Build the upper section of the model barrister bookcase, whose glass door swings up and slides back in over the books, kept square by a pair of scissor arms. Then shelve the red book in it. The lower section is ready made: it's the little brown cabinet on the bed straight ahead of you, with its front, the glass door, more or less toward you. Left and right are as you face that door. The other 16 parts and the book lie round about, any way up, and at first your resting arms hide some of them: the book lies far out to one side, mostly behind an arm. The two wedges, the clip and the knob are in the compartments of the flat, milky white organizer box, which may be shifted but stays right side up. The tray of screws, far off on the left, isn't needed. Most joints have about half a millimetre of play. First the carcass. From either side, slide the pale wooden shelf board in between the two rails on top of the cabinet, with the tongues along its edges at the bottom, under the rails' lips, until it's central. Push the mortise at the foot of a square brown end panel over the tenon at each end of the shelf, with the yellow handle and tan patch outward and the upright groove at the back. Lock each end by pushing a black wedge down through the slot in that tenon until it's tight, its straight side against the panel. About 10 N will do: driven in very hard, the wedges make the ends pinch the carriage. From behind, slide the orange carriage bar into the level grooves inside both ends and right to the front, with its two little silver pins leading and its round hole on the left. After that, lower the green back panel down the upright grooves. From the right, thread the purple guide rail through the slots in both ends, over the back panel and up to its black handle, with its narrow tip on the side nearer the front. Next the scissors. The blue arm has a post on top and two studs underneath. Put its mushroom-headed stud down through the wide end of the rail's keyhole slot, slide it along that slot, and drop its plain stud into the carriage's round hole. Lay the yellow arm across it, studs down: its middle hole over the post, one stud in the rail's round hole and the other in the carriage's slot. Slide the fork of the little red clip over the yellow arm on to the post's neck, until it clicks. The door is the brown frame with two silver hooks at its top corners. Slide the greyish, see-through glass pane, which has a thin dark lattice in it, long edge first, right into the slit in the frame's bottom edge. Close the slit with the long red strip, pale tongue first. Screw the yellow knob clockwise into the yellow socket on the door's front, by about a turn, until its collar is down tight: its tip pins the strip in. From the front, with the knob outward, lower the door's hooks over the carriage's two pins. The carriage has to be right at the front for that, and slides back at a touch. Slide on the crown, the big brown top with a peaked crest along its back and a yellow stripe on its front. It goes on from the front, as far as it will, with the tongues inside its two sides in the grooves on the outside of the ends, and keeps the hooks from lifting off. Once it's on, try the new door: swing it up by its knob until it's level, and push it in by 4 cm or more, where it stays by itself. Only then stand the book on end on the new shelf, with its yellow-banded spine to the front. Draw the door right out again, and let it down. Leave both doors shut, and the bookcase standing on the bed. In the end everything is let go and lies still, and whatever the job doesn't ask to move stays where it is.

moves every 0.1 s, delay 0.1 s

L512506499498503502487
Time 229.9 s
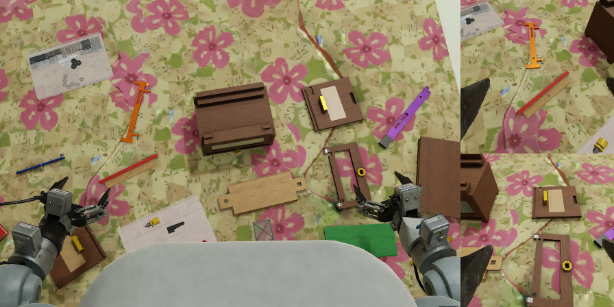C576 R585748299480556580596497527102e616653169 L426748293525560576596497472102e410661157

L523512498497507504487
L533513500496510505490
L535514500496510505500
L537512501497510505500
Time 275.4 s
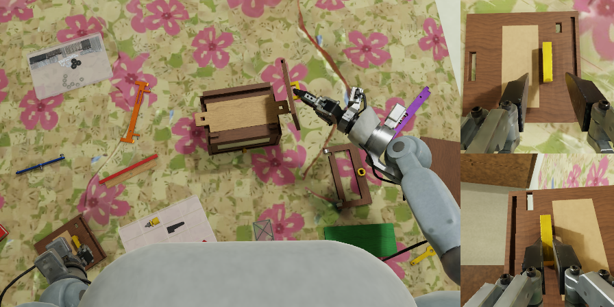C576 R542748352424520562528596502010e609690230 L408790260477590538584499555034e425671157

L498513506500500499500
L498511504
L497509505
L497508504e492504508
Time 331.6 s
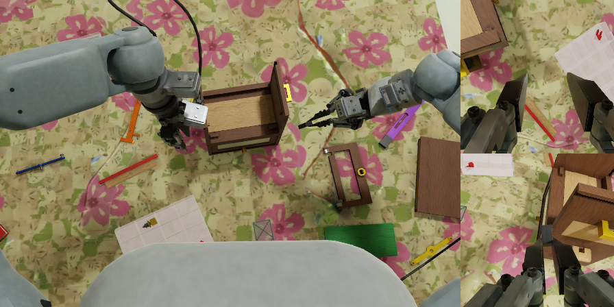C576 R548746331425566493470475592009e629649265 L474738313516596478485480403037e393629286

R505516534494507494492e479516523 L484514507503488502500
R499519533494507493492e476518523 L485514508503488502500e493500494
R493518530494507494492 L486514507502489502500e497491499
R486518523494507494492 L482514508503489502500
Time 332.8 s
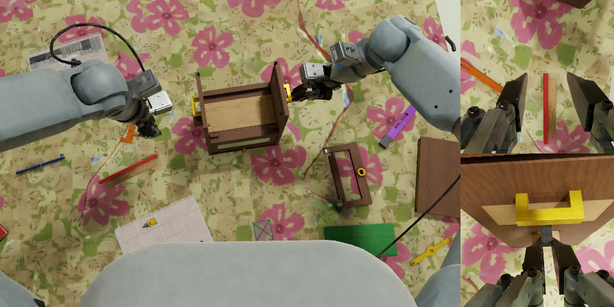C576 R539760350437577493485496599009e610659283 L456758328517598506546498411037e386631279

L477525511504483499500
L478525513505482498500
L479524513505482497500e499511495
L479525512505482497500e501509498
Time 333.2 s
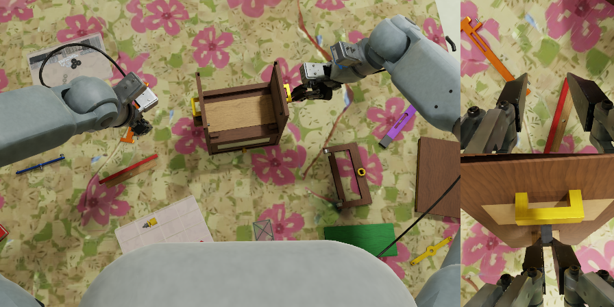C576 R539760350437577493485496599009e610659283 L449767334516597518567503426037e385637275

L477526513505483498500
L480527511505483497500
L481527512505483496500
L482527513505483495500
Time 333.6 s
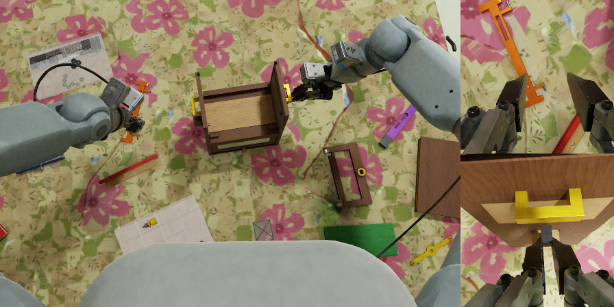C576 R539760351437577493485496599009e610659283 L442777340515594530584504446037e385642273

L483526512505484496500
L486523510504487497500
L491518508503490497500
L494510504502495498500
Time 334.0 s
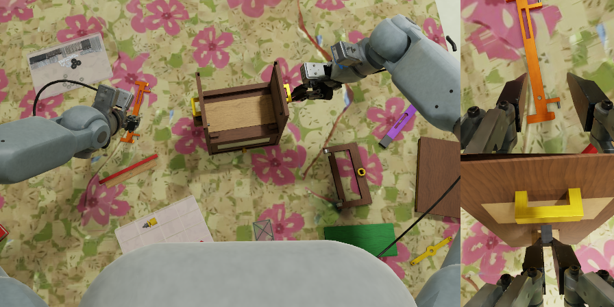C576 R539760351437577493485496599009e610659283 L437786346513591539593502464037e387650272

L495509503502496498500
L497510504502495498500
L498511502501495498500
L499509502501496498500
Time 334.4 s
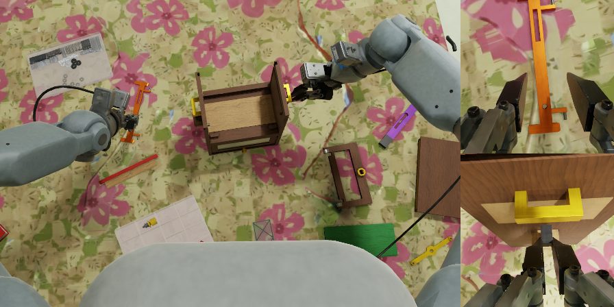C576 R539760351437577493485496599009e610659283 L436789348513589543596500471037e388654271

L497507503502496499500
L498507502501496499500
L499508501501497498500
L498507502501497498500e502510495
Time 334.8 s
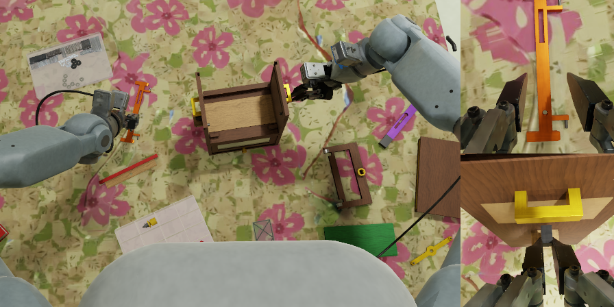C576 R539760351437577493485496599009e610659283 L435792350512588546597499477037e389656271

L498505500
L500503499
hold
L500501498
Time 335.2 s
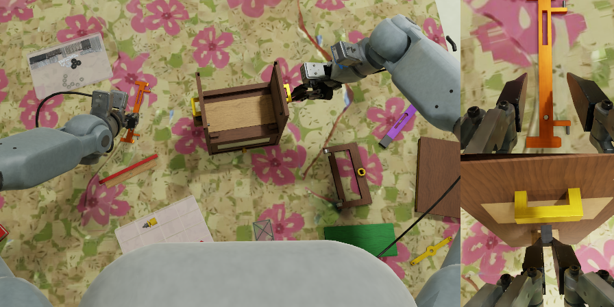C576 R539760351437577493485496599009e610659283 L435793351512588547598498479037e390658270

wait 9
R496502500
R492503499
R491503498
R492503497
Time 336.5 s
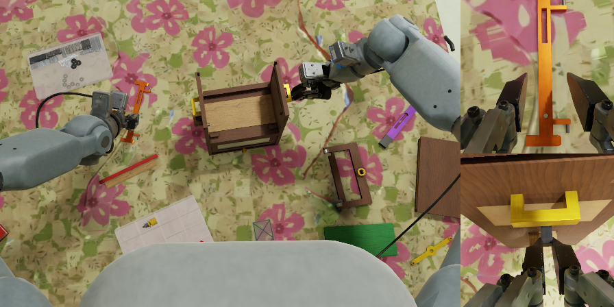C576 R538760351437577494485496599009e609659283 L435793351512588547598498479037e390658270

R494504497
R496505497
R497506498
R499508498
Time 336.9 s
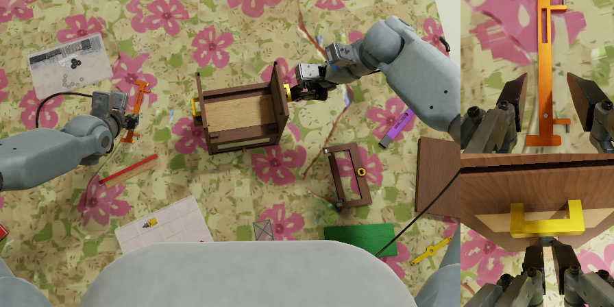C576 R536761351437577493485496599009e609660284 L435793351512588547598498479037e390658270

R500508499
R500506498
R501505498
R501505498
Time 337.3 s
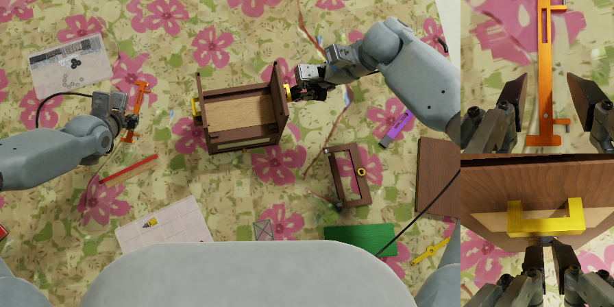C576 R536762351436577494485496599009e608660284 L435793351512588547598498479037e390658270

R501505498
R501505497
R501505497
R500505498
R500505497
R501505497
R501505497
R501505497
R501505498
R500505497
R500502499
R500500501
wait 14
R501498499
R502497499
R502496498
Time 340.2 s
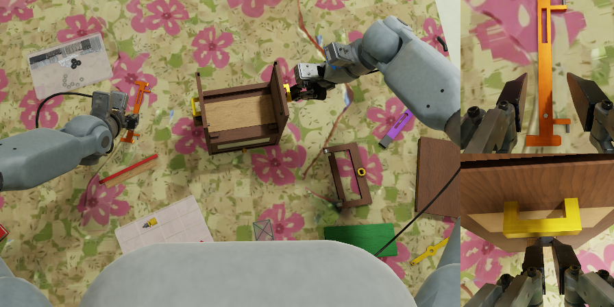C576 R536762351437577493485496599010e608660284 L435793351512588547598498479037e390658270

R501496497
R499497498
R498499500
hold
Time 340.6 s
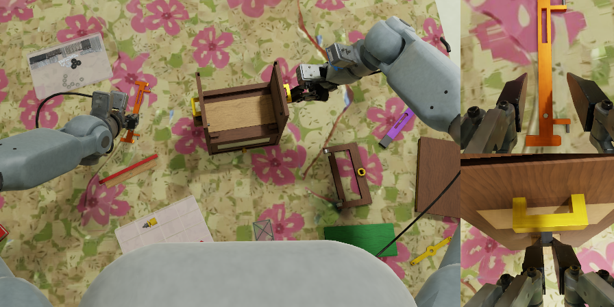C576 R537761350437577493485497599010e609660283 L435793351512588547598498479037e390658270

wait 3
R498501500
R497502500
R497503500
R499504501
R500505501
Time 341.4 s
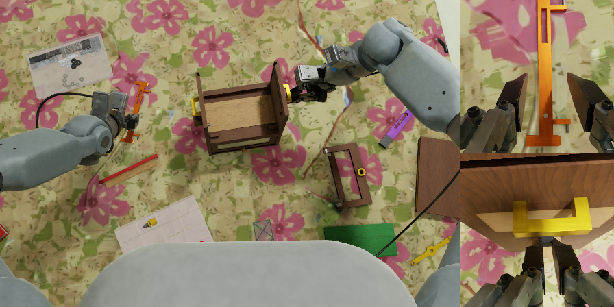C576 R536762350437577493485497599010e608660284 L435793351512588547598498479037e390658270

R500506501
R500504500
hold
hold
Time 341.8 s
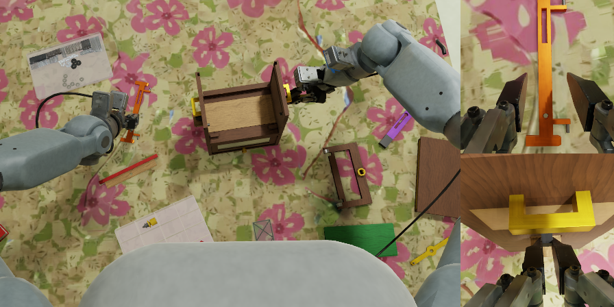C576 R536764350437577493485496599010e607661284 L435793351512588547598498479037e390658270

hold
R500504500500500500506
R500507501
R500505501
R500504500
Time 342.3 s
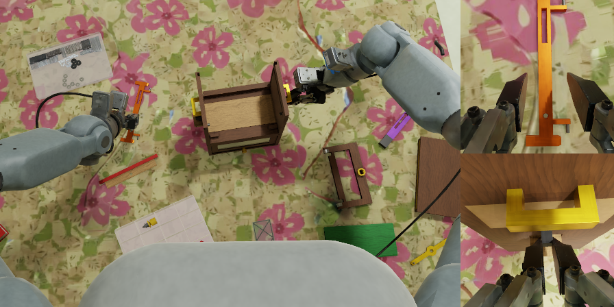C576 R536765350437577493485497599010e606662284 L435793351512588547598498479037e390658270

R500505500
R500506500
R500506501
R500506501
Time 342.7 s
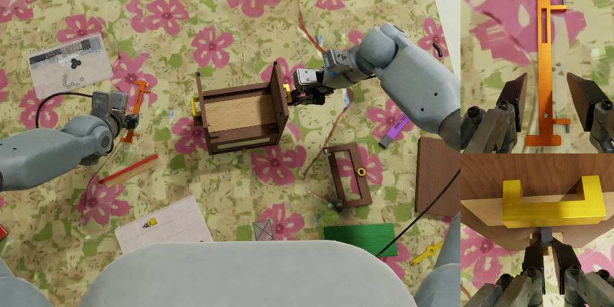C576 R536767350437577493485496599010e605662284 L435793351512588547598498479037e390658270

R500507500
R500506500
R500505499
R501504499
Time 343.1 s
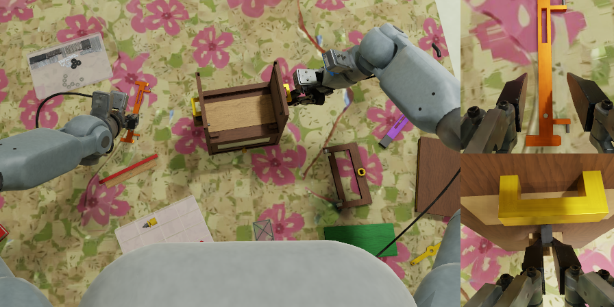C576 R536768350436577493484496599010e605663285 L435793351512588546598498479037e390658270

R501504499
R501504499
R501504499
R500504499
R501504499
R501504499
R500504499
R501504499
R501504499
R500504499
R501504499500501499514
R501504499500501499510
R500501499499500500506
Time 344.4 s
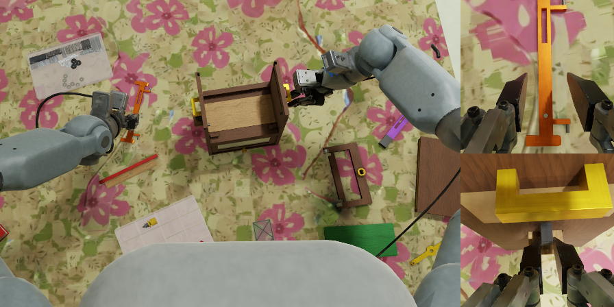C576 R536769350437577493485496599016e604663284 L435793351512588546598498479037e390658270

hold
hold
hold
R503494501 L501508504
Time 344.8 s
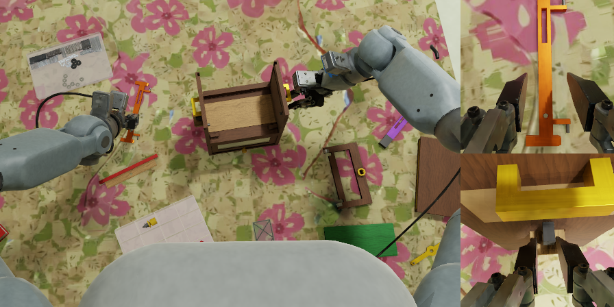C576 R536769350437577493485497599019e604663284 L435793351512588546598498479037e390659270

R506490502 L501514508
R507490502 L501514508
R506491502 L499511507
R504491501 L500509506
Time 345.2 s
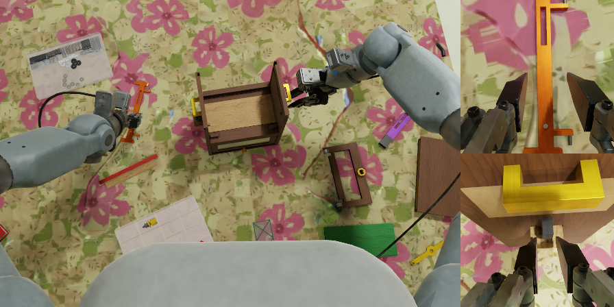C576 R538767350437577493485497599019e606662284 L435798353513588546598498478037e393661272

R504492502 L501508505
R504493502 L501507505
R504493501 L500507504
R502495501 L501506504
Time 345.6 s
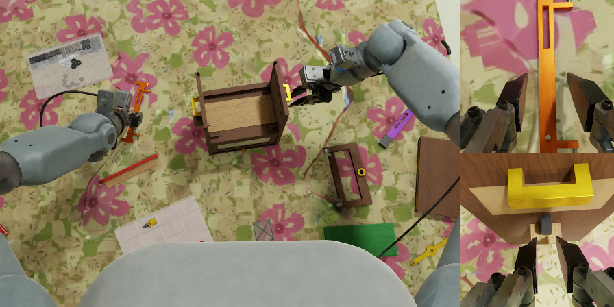C576 R540764351437577493485497599019e607661284 L436801354512588546598498478037e396664273

R500497500 L501506504
R499499500 L501505504
L501503502
hold
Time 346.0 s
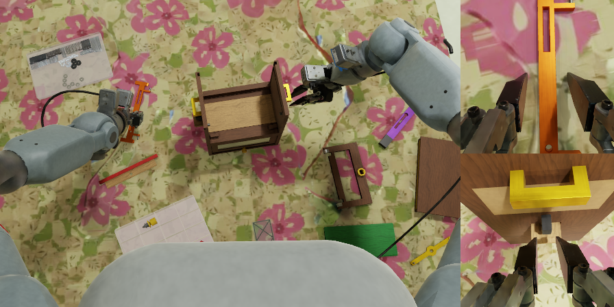C576 R540764351437577493485497599019e608660284 L436802356512588547598498478037e398665274

hold
hold
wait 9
L500501499500500501463
L500501499500500501463
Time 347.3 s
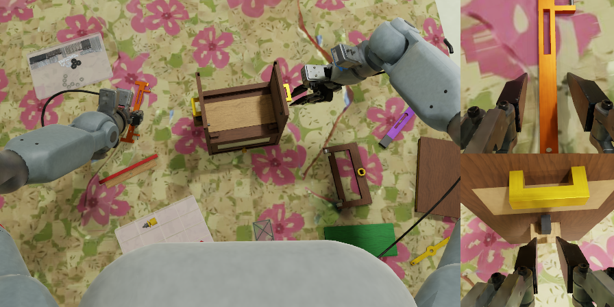C576 R540763351437577493485497599019e608660284 L436802356512587547598498479032e398665274

L498501498500500500474
L498501499500500500485
L498501499500500500485
L498501499500500500485
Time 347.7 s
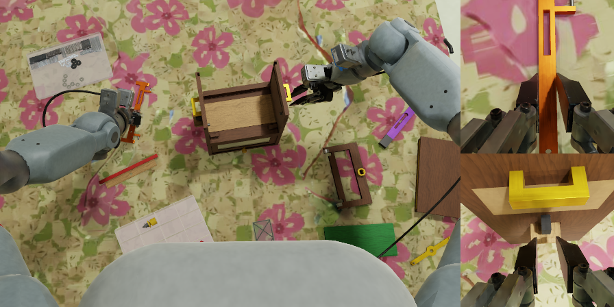C576 R540763351437577493485497599019e609660283 L436803356512587547598498479016e398665274

R510494495 L498491499
R519488491501501499500 L498481498
R525490483501501498540 L501473505500503501490
R522494478501500499540 L506472511499507501490
R520498475500500499540 L507474512500507501490
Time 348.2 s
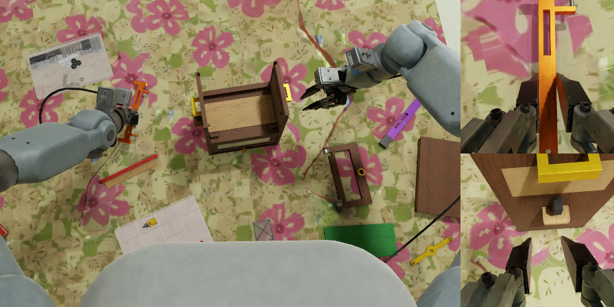C576 R549760347438578494486497599039e616657278 L436797355513588545597498476016e395661273

R521503473500501499540 L508474514500509501490
R520505471500501499540 L513474514499511501490
R521506469500500499527 L515471518499512501490e499487507
R520507469500500499512 L516472519499512501490e500488507
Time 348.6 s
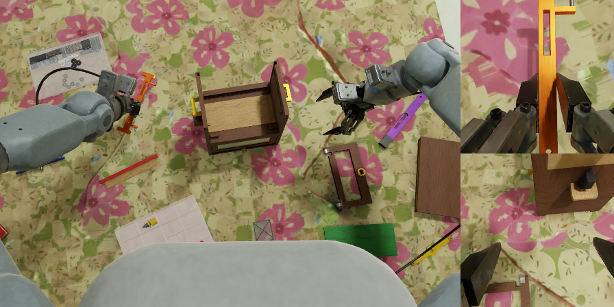C576 R559760337439579495488497599093e624653270 L440788358517590540593499462016e393655277

R519508469 L517473519500511500490
R519509468500501499500 L518473520500512500490
R519509468e514496474 L519475518500512500490
R519510467500500499500e512496474 L518475518500512501490
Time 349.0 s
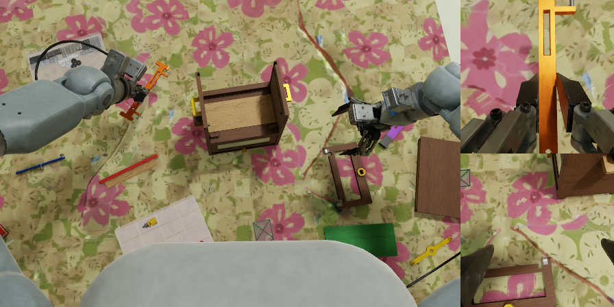C576 R568763326441580496489496599100e631650261 L447779363524591534585498447016e395651280

R518509469500501499500 L519476516500512501490
R518509469 L520475516501512500490
R518510469500501499500 L519476515501512500490
R518512468 L519477515500512500490
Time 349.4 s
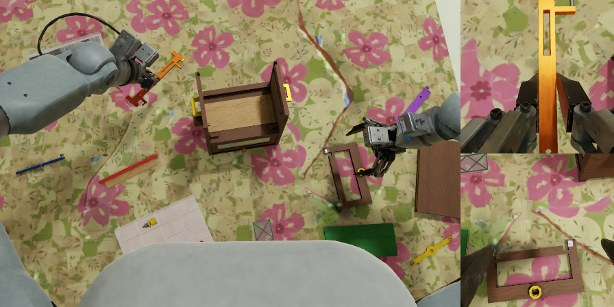C576 R577766314442581497490496599100e636647252 L455771367530591529574497432016e398646286

R517512467500501498500 L521477514501512500490
R517513467 L520476514501511500490
R517513466 L521477512501512500490
R517513467499501499500 L522477512502512500490
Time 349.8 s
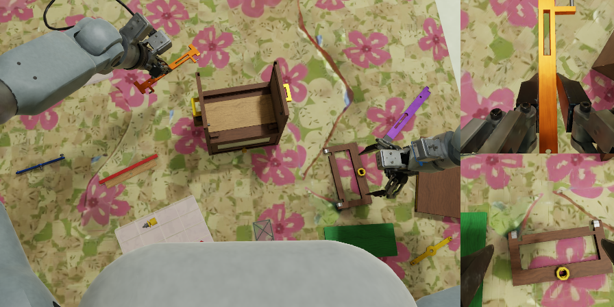C576 R585770303443582498491496600100e639643245 L464763371535591522561496421016e403641291

R518514467 L522478511501512499490
R517514467500501498500 L522478510501512499490
R517515467 L522478510502511499490
R515515466 L523478507502512499490
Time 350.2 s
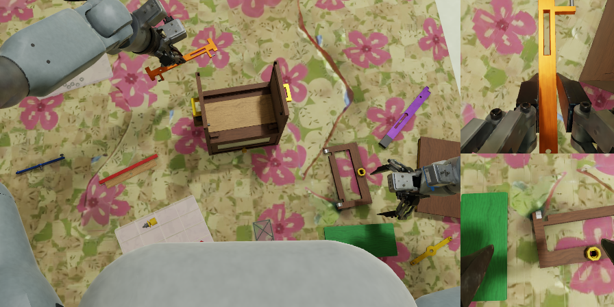C576 R593775291445584500493496600100e641641241 L473756373539590516546496411016e409637296

R515516467499501499500 L524479506502512499490
R518518467e501501488 L524480506502512498490
R516519467e500504489 L524481504502512498490
R515520469500501499500 L523481503502511498490
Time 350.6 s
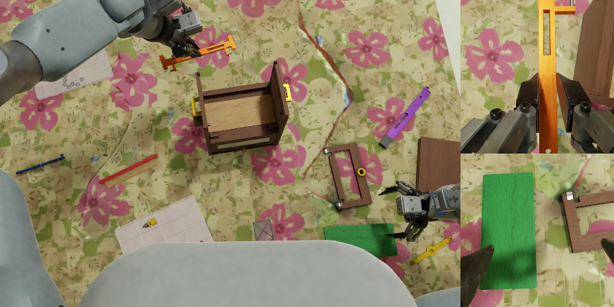C576 R599782279446584499493496600100e641640237 L483749374544589510529496404016e415635300

R510524472 L526481500502510498490
R504527474 L527483497502508499490
R501526477 L526486495502507499490e505500502
R503518484 L518489496501505499490e502502501
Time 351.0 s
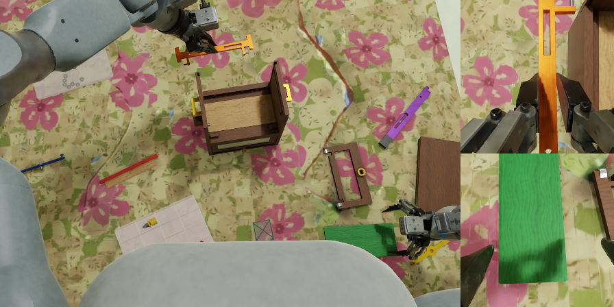C576 R602791270447584500494496600100e641644236 L492743373547588506516498401016e419633302

R502508492 L515495494
R501502498 L513501492
R499501498 L513502490
R499501498 L511500492
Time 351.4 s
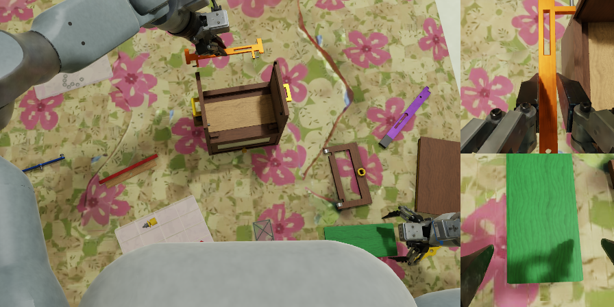C576 R603794267447585500494496600100e640646236 L498743370547588504513498401016e420634302

R499501498 L509499495
R499501498 L507499496
R499501498 L507499496
L507499497
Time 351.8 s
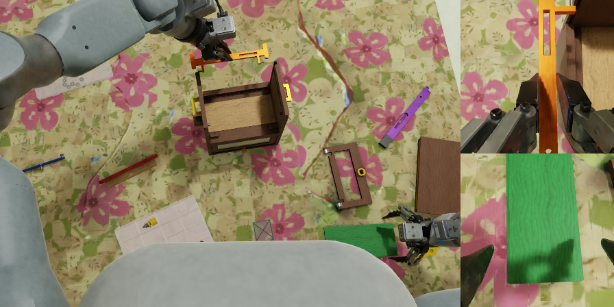C576 R603794267447585500494496600100e640646236 L501744368547588504513498401016e420634302

L507499497
L507498497
L505497498
L502497501
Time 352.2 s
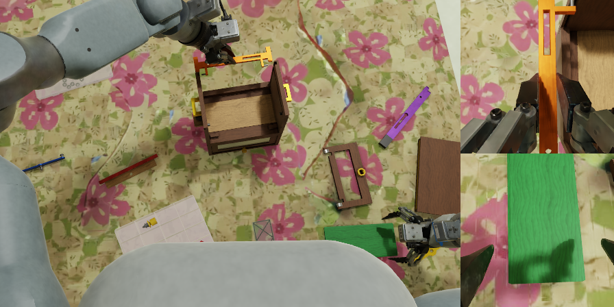C576 R603794267447585500494496600100e640646236 L503744366548588504513498401016e420634302

L501497502
L501497502
L501497502
L501497502
L501498502
L500498501
L500498501
L500498501
L500498502
L500498502
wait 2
L500500499
L500501498499500499490
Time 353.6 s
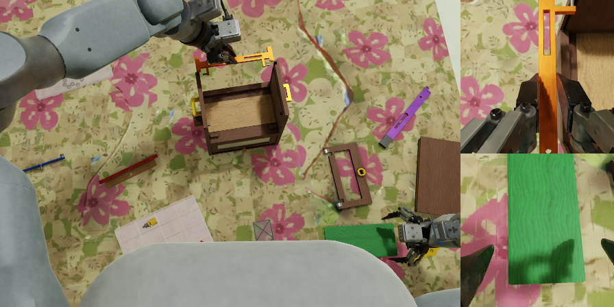C576 R603794267447585500494496600100e640646236 L504744366548588504513498401016e420634302

L501501495
L500501494
L500502493
L500501493
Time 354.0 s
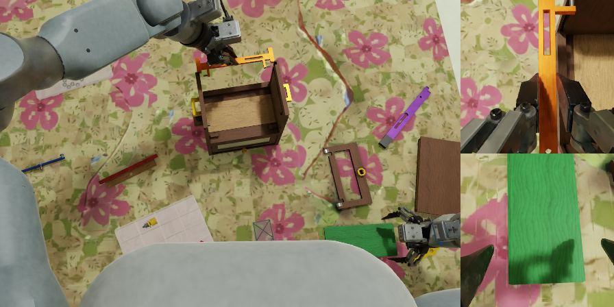C576 R603794267447585500494496600100e640646236 L504744365549587504513497401016e419634302

L500501494
L500501495
L500500496
L500500496
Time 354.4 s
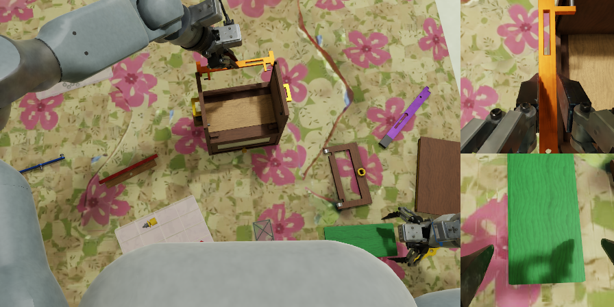C576 R603794267447585500494496600100e640646236 L504744363549587504513497401016e418634301

L500500495
L500500495
L500500497
hold
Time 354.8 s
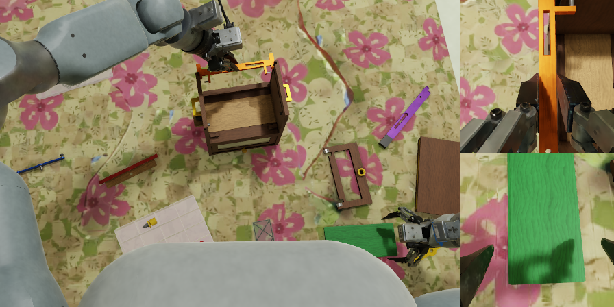C576 R603794267447585500494496600100e640646236 L505744361549587504513497401016e417634301

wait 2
L500500496
L501500491
L501500488
L502500488
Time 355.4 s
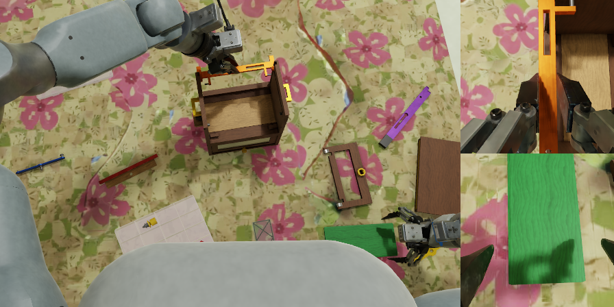C576 R603794267447585500494496600100e640646236 L505744359549587504513497401016e416634300

L502500488
L502500488
L502500488
L502500488
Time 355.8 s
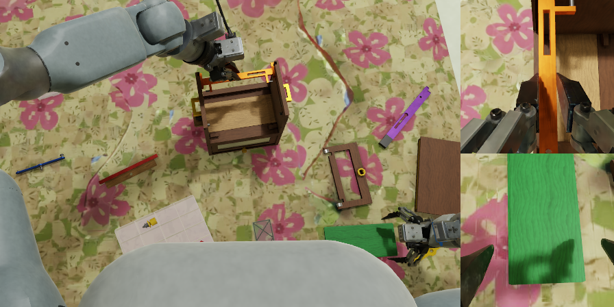C576 R603794267447585500494496600100e640646236 L506744355549587504513497401016e413633299

L502500485
L502500483
L503500481
L503500480
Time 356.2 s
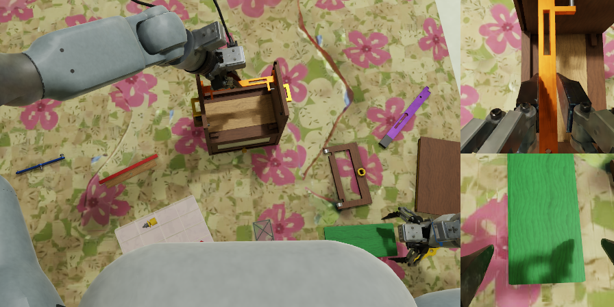C576 R603794267447585500494496600100e640646236 L507744350549587504513497401016e411633298

L503500479
L504501478
L504501477
L504501477
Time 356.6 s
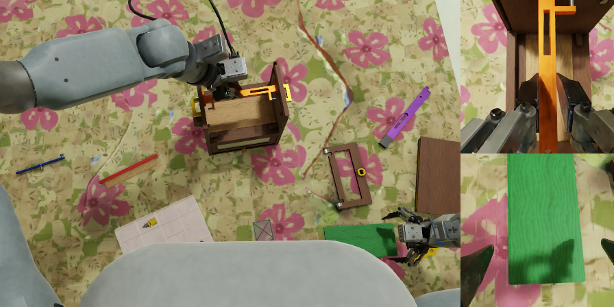C576 R603794267447585500494496600100e640646236 L508744343548587505514498401016e408633296

L503500485
L503500487
L502500489
L503500487
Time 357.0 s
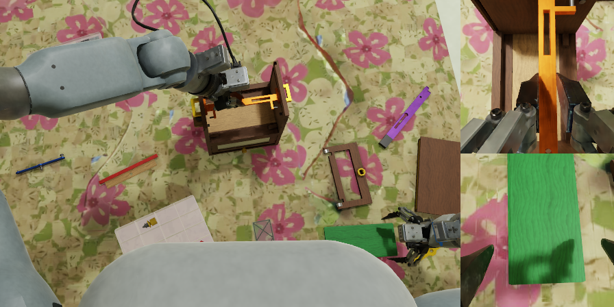C576 R603794267447585500494496600100e640646236 L508744338548587505513498401016e406633295

L503501488e500494501
L503501488e501493502
L501500493
L501500493
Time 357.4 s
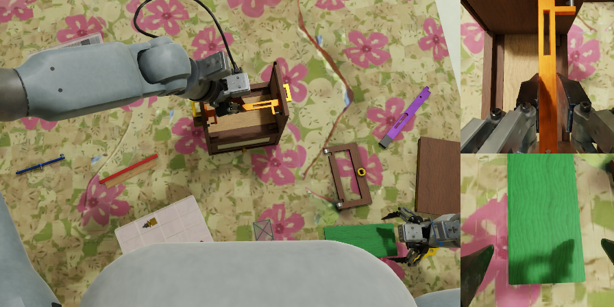C576 R603794267447585500494496600100e640646236 L509744335549587504514497401016e406632295

L501500493
L501500493
L501500495
L501501497e502495502
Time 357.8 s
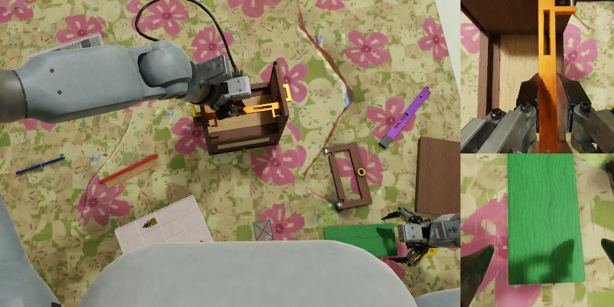C576 R603794267447585500494496600100e640646236 L509744334548587504513498401016e405632295

L501501497e502495502
L501500498
L501500498
L501500498
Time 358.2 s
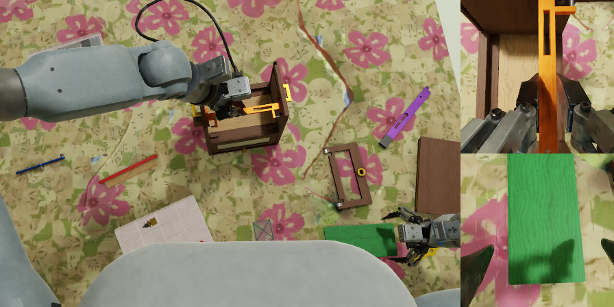C576 R603794267447585500494496600100e640646236 L509744333549587504513497401016e406631295

L501500498
L501500498
L501500498
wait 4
L500500500500500500514
L500500500500500500510
